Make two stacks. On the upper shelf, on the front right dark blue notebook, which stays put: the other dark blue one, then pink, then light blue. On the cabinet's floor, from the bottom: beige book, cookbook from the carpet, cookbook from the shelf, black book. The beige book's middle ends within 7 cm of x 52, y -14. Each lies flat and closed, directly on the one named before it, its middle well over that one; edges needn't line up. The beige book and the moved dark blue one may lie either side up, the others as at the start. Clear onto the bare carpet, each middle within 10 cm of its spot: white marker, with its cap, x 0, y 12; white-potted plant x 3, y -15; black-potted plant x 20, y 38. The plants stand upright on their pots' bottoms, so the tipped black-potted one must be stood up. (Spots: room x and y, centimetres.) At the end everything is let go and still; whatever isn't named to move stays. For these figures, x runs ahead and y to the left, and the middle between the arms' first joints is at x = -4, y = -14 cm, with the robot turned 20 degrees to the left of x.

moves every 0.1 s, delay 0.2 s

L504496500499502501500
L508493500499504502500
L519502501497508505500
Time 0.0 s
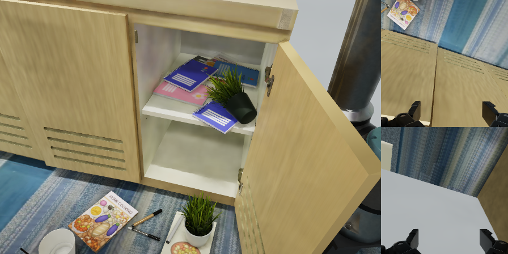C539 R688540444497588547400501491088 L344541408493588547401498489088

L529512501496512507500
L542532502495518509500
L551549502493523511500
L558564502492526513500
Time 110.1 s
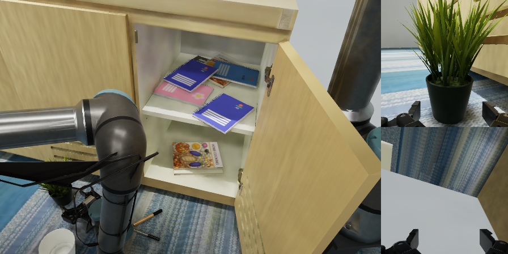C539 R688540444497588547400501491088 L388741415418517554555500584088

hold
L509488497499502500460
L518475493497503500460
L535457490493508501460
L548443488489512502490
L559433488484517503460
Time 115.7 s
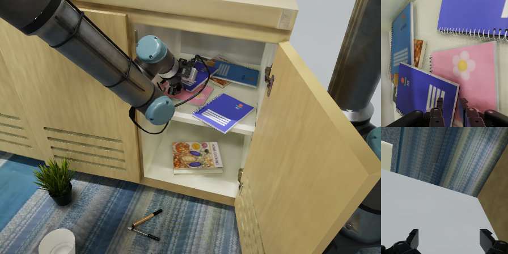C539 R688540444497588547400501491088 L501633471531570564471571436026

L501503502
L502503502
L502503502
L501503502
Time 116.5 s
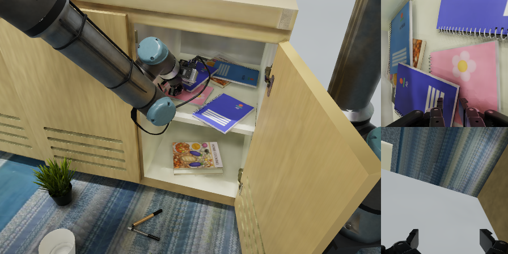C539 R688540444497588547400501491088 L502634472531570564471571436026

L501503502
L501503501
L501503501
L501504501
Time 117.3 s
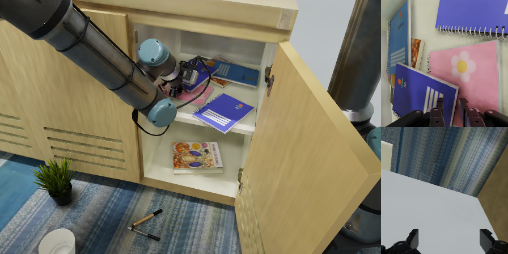C539 R688540444497588547400501491088 L502635472531570564471571436026

L500503500
L500503500
L500503500
L500504500
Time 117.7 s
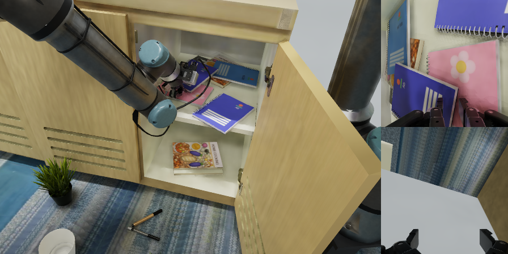C539 R688540444497588547400501491088 L502636472531570564472571436026

L500504500
L500504500
L500503500
L500503500
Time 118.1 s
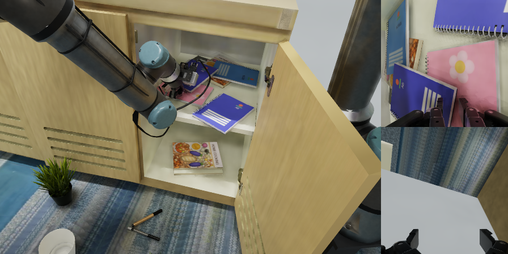C539 R688540444497588547400501491088 L502637472531570564471571436026

L500500500
hold
L500499500
hold
L500498500
L500498500
L500498500
L500498500
L500498500
L500498500
L500498500
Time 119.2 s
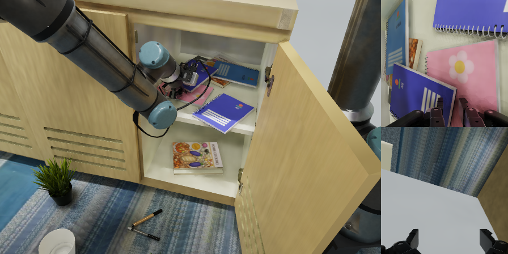C539 R688540444497588547400501491088 L502637472531570564471571436026

hold
hold
hold
hold
hold
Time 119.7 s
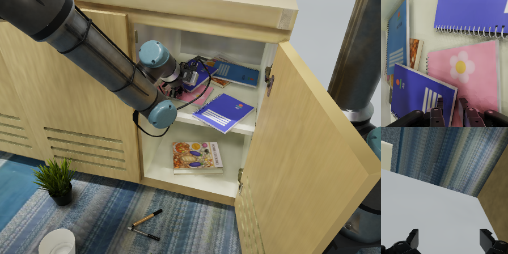C539 R688540444497588547400501491088 L502636472531570564471571436026

L501502501
L502503502
L503503504
L504503505
L504503505
L504502505
L503502505
L503501504
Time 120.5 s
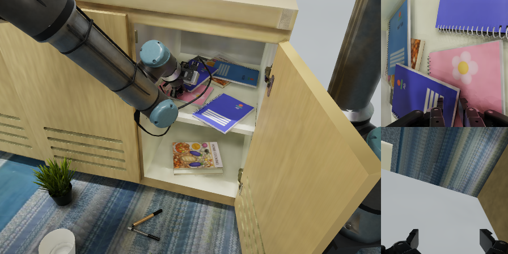C539 R688540444497588547400501491088 L503636473532570564472571436026

L503501504
L503500503
L502500503
L502500503
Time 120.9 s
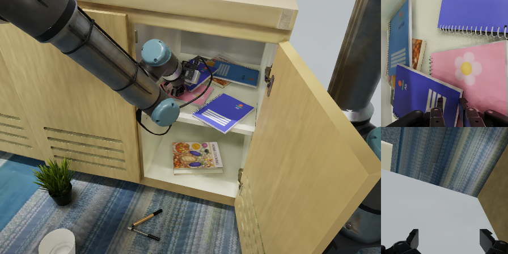C539 R688540444497588547400501491088 L504636475532570564472571436026

L502500503
L502499503
L502499503
L502499503
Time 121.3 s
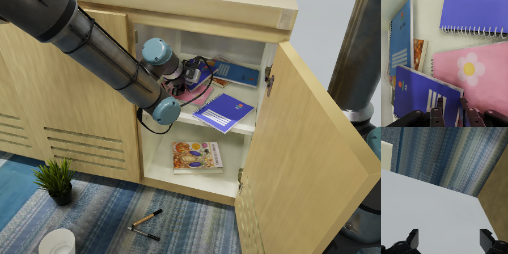C539 R688540444497588547400501491088 L504635475532570564472571436026

L502499503
L503499503
L503499503
L503499503
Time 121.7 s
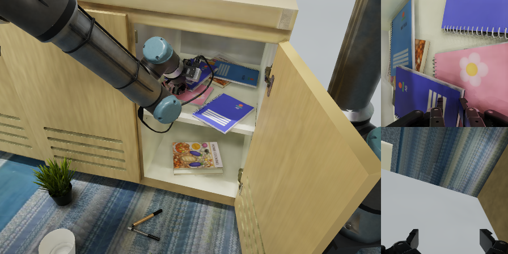C539 R688540444497588547400501491088 L505635476531570564471571436026

L502500503
L502500503
L502500503
L502500503
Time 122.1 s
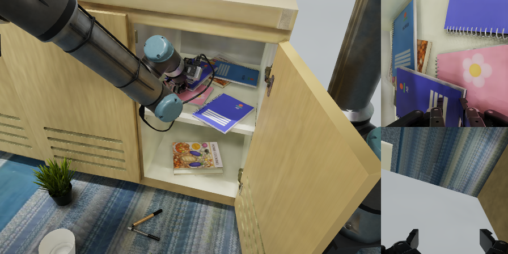C539 R688540444497588547400501491088 L505634477532570564472571436026

L502500502
L502500502
L502500502
L501501501
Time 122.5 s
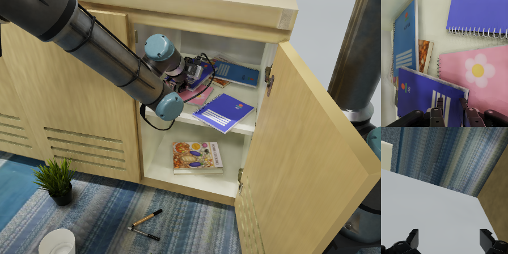C539 R688540444497588547400501491088 L506633477532570564472571436026

L499502499
L497503496
L497506496
L498509496
L499507497
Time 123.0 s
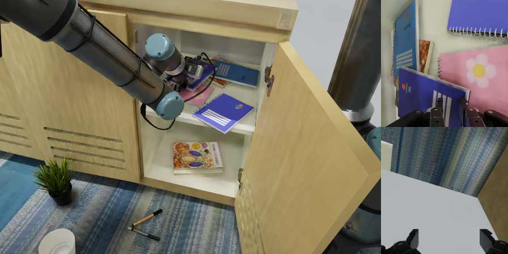C539 R688540444497588547400501491088 L506633477531570564471571436026

L501506499
L502507501
L503505503
L504503504
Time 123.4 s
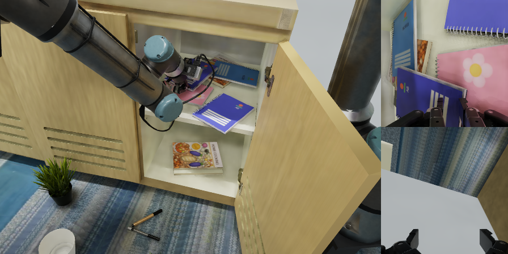C539 R688540444497588547400501491088 L505634477532570564472571436026

L504500505
L504499505
L503496505
L503494504
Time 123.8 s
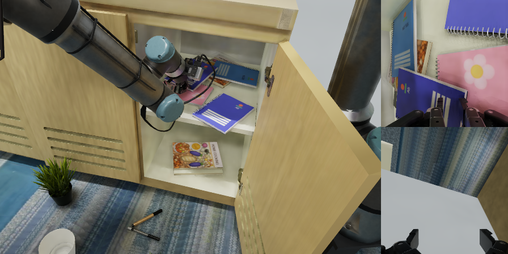C539 R688540444497588547400501491088 L506635478532570564472571436026

L503491504
L502488503
L502487502
L501490502
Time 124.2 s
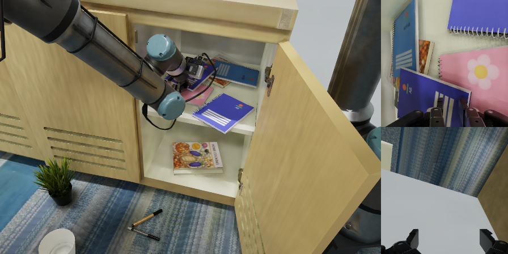C539 R688540444497588547400501491088 L507634478531570564471571436026

L501493501
L501496501
L501498500
hold
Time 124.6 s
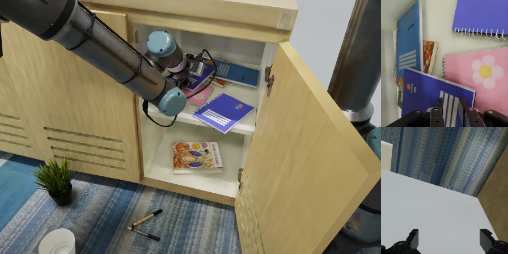C539 R688540444497588547400501491088 L507631479531570564471571436026

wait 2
L499498497
L497496494500499500500
L496497490
L494499487
L494502486500498500500
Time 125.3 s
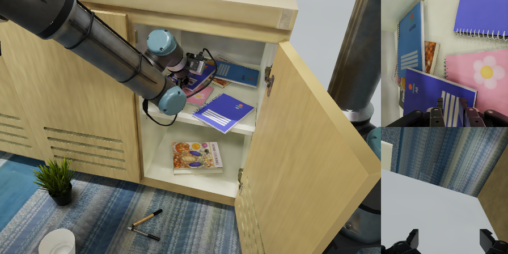C539 R688540444497588547400501491088 L507630478531570564472571436026

L494505486
L495509489
L496513492500498500500
L498515496
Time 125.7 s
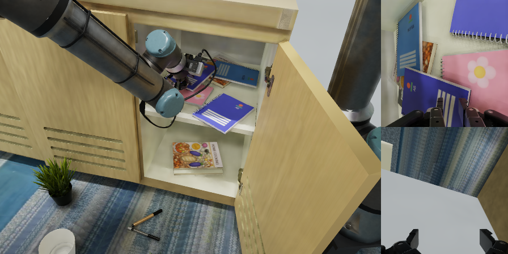C539 R688540444497588547400501491088 L506630475530570564472571435026

L499517498500498501500
L499519499
L499518499499498501500
L499514499
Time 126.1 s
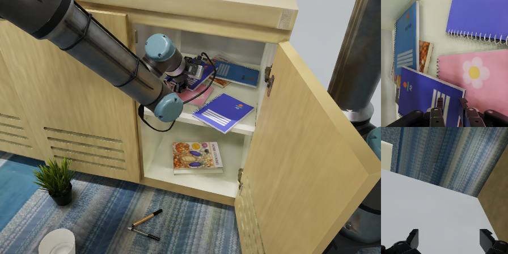C539 R688540444497588547400501491088 L505632474530570565473571435026

L500510500
L499507500
L500505500
L499504500
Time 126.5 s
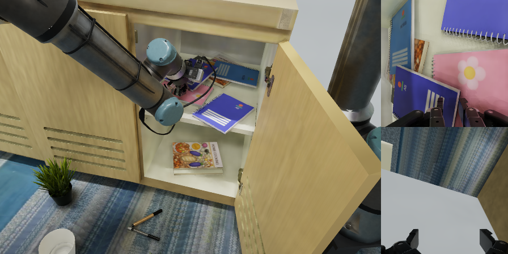C539 R688540444497588547400501491088 L505635474529570565474571435026

L499504500
L499503499
L499503500
hold
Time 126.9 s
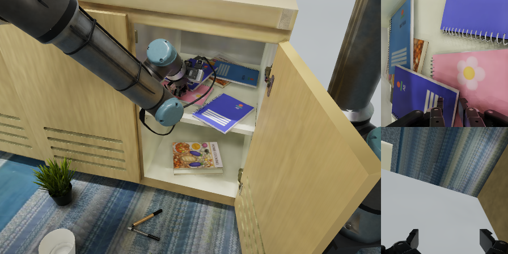C539 R688540444497588547400501491088 L505636474528571565474571434026

hold
hold
hold
hold
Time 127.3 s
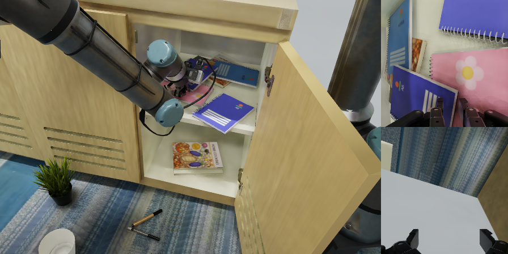C539 R688540444497588547400501491088 L505637474528571565474571434026

hold
L501500501
L502500502
L503500503
L503500504
L504500505
L504500505
L504500505
L503499504
